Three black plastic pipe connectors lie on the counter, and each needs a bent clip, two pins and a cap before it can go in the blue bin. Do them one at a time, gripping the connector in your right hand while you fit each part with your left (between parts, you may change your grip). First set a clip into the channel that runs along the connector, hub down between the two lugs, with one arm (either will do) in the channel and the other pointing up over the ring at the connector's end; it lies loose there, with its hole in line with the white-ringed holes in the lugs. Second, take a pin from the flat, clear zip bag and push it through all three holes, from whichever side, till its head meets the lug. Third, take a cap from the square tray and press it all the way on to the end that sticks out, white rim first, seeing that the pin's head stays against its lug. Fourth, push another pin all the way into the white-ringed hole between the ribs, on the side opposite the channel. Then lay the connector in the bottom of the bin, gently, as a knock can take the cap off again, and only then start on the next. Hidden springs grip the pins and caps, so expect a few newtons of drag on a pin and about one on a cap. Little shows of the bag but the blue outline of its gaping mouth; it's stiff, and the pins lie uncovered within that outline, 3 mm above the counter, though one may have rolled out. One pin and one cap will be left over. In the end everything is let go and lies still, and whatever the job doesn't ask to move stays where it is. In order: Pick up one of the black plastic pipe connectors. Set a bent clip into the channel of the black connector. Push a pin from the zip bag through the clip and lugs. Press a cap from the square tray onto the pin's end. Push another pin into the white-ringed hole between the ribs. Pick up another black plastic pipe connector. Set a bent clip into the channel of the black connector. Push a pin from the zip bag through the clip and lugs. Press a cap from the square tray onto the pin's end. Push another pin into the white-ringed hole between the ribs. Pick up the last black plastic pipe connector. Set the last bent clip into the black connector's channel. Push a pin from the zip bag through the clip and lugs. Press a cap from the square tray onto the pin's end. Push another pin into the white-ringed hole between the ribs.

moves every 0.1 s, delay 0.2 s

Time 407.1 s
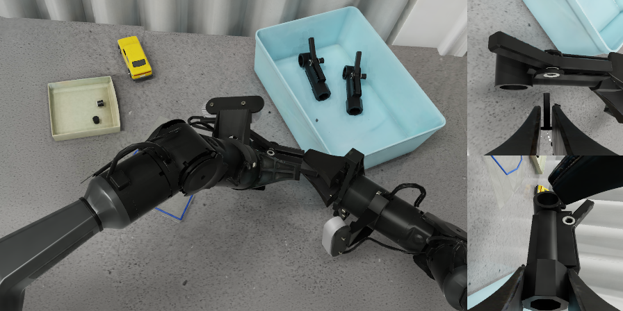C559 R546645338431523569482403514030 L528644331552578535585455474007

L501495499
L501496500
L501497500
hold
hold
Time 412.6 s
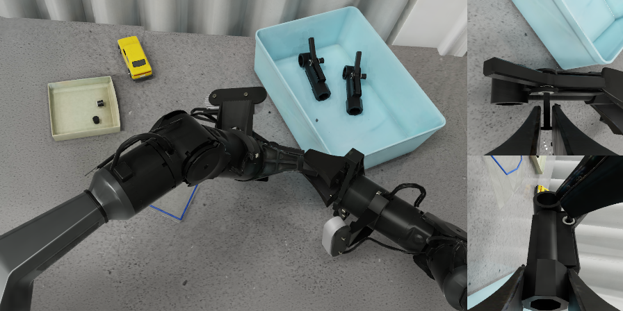C559 R546645338431523569482403514030 L529643334553577535584453473007

hold
L500499501
hold
hold
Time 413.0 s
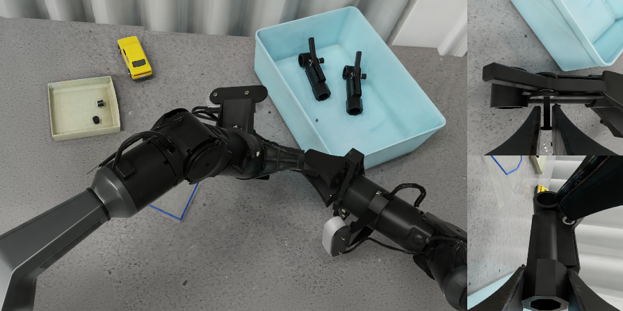C559 R546645338431523569482403514030 L529643335553577535584454473007

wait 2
L501499502
L502500503
L503500506
L503499507
L503499508
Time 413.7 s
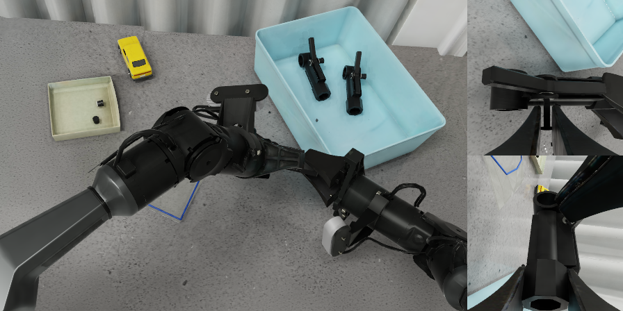C559 R546645338431523569482403514030 L530643335553577535584454473007

L504499509
L504499510
R498500499 L504499512
R498499498 L504498513
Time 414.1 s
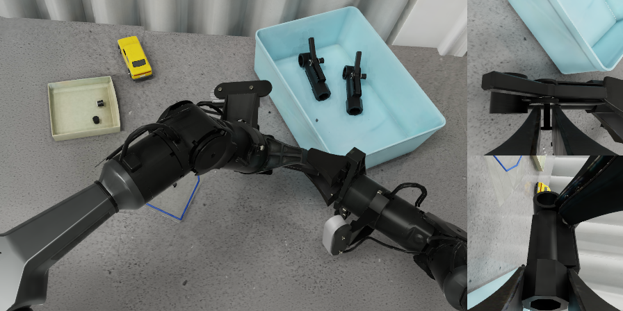C559 R547645338432523570482403515030 L531643337553578534585454473007

R497499498 L503498514
R496498497 L503497515
R495498497 L502497515
R494498496501497500490 L501496514502499498495
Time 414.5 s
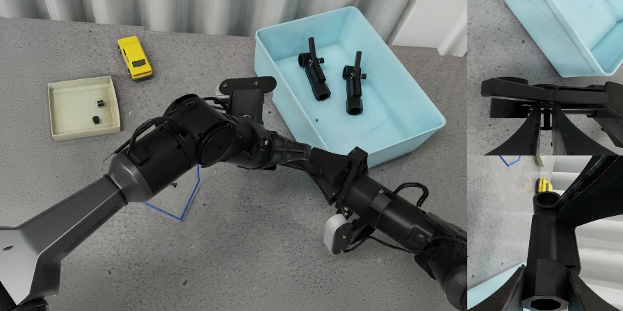C559 R548646339434524571482403516030 L532643339553578532585454473007

R493497496501496500490 L501495514503498498495
R492497495501496500490 L500495513503498498495
R492497494502495500490 L499495512503498498495
R491496494502495500490 L497495506503498497495
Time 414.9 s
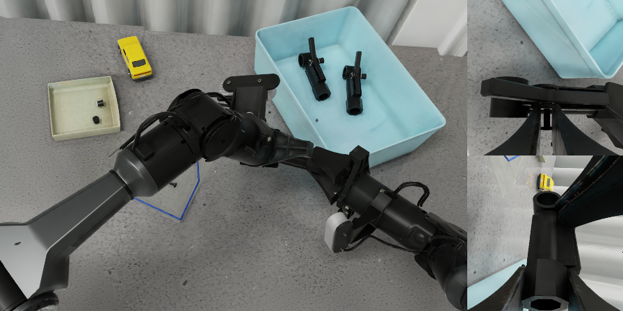C559 R549646340435524572482403517030 L533644340553579531585454473007

R491496494502495500490 L494495499504498497495
R491496494502495500490 L493496495503497498495
R492496495502495500490 L492495491503498498495
R494496496502497500490 L493495492503498499495
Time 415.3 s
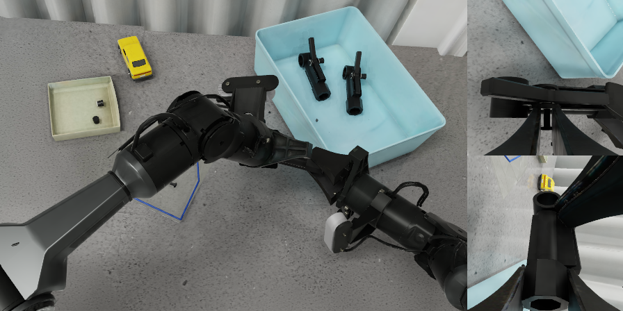C559 R548646339435525572482403517030 L532644339553578532584454473007

R497497497 L495496494
R499497499 L498496497
R500497500 L499497498
R500497500 L499496499
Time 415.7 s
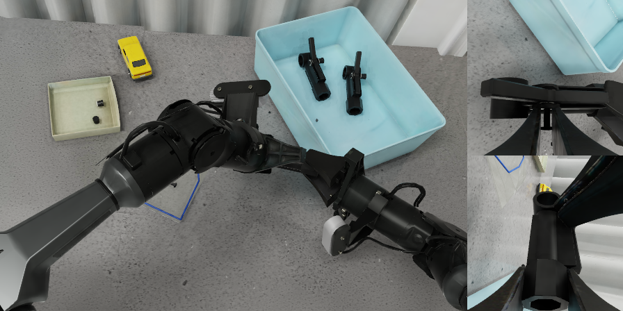C559 R546646338432524569482403515030 L530644337553578534585454473007

R500497500 L500496499
R500497500 L500496498
R501497500 L500496498
R501497500 L500496499
R501497500 L500496499
R500497500 L500496498
R500497500 L500496498
R500497500 L500496499
R500497500 L500496499
R500497500 L500496498
R500498500 L500496499
R501498500 L500496499
R501497500 L500496499
R501497500 L500496499
R500497500 L500496498
R500498500 L500496499
R500498500 L500497499
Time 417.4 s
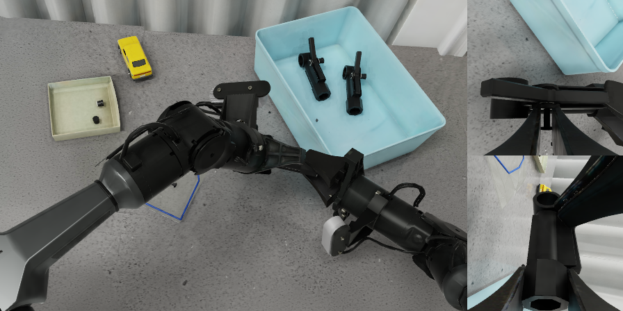C559 R546646338432524569482403515030 L530644337553578534585454473007

R501498500 L500497499
R501498500 L500497499
R501498500 L500497499
L500497499
L500497499
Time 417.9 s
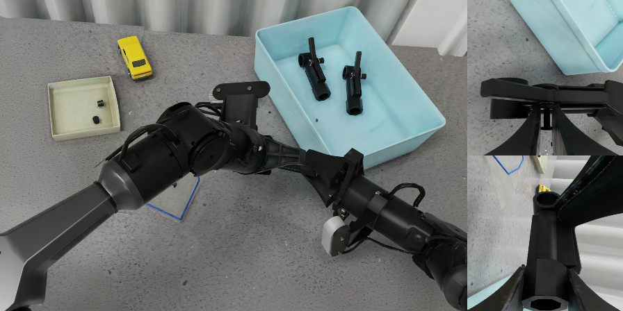C559 R546646338431524569482403515030 L530644337553577535585454473007

L501498500
hold
hold
hold
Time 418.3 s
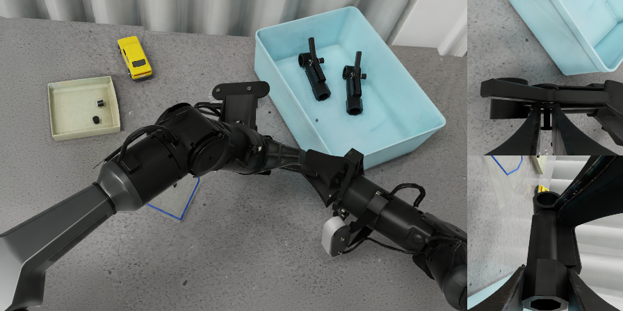C559 R546645338431523569482403515030 L530643337553577535585454473007

L500500496499500500514
L499501492499500500512
L498502488499500500508
L497503486
L497502488
L497503491499500501500
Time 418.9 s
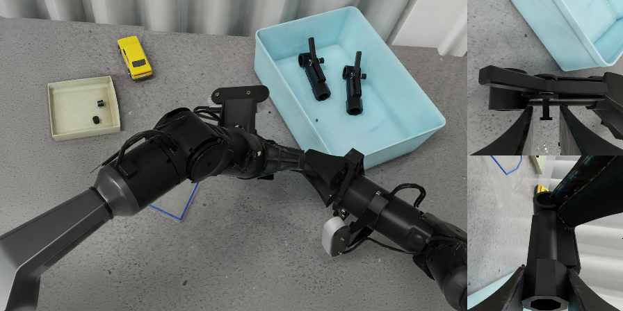C559 R546645338431523569482403514030 L530643334553577535585454473018

L498502495
L499503497
L499503498
L499503498
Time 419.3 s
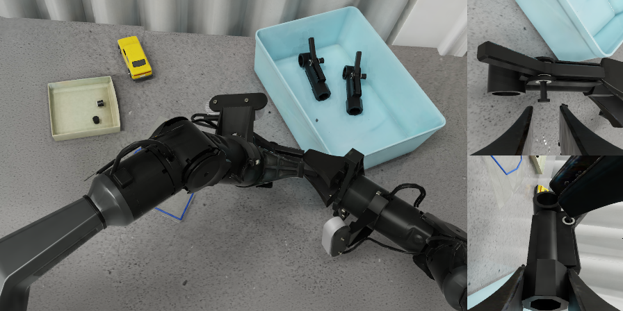C559 R546645338431523569482403514030 L529643332553577535584454473018

L499503499
L499503499
L499503499
L499503499
L499503499
L499503499
L499503499
L499502499
L500502499
L500502499
L499502499
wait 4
L500501500499500500483
L500501500499500500483
L500500500499500500495
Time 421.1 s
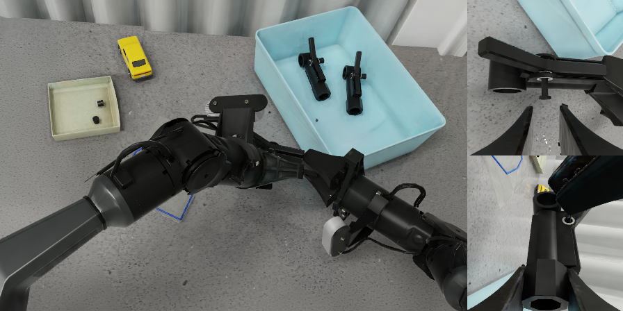C559 R546645338432523569481403514030 L529644332553577534585454473012

hold
hold
hold
L501500502
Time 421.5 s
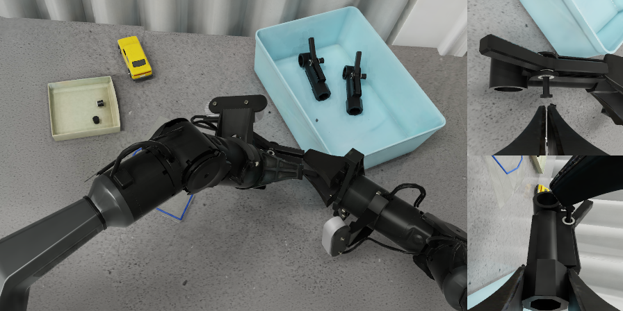C559 R546645338432523569481403514030 L529644331553578534585454474000

L501500503
L502500504
L502502505
L501503505
L501505505
